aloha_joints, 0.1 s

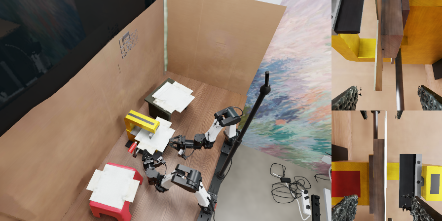R joints 47 103 28 72 28 -90, 357 7 180, 94 33 1, -1 0 100, 54. L joints 3 114 46 66 51 91, 465 145 172, 67 -74 -2, -3 -1 -100, 63. Camera 106 617 1367, 26 -55 -79, -90 -43 0
[0.054, 1.995, 0.806, 1.152, 0.889, 1.581, 0.70, 0.828, 1.797, 0.497, 1.265, 0.497, -1.566, 0.60]

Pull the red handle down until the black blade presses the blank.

[0.105, 1.811, 0.734, 0.991, 0.891, 1.637, 0.70, 0.983, 1.759, 0.444, 1.262, 0.730, -1.544, 0.60]
